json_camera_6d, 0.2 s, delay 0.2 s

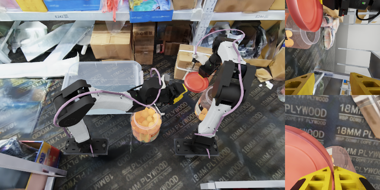R 327 -112 915, -12 39 91, 71 -60 35, 1. L 182 -10 761, 93 -12 35, 23 -54 -81, 43. Camera 1011, 0 -50 -86
{"right": {"position": [0.327, -0.112, 0.915], "rotation": [-0.690, -0.694, 0.206, 0.714, -0.605, 0.353], "gripper": 0.001}, "left": {"position": [0.182, -0.010, 0.761], "rotation": [-0.287, -0.833, 0.473, 0.234, -0.540, -0.809], "gripper": 0.043}}

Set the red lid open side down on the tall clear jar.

{"right": {"position": [0.374, -0.098, 0.883], "rotation": [-0.620, -0.749, 0.234, 0.778, -0.550, 0.302], "gripper": 0.000}, "left": {"position": [0.227, 0.001, 0.773], "rotation": [-0.393, -0.799, 0.455, 0.092, -0.526, -0.846], "gripper": 0.043}}
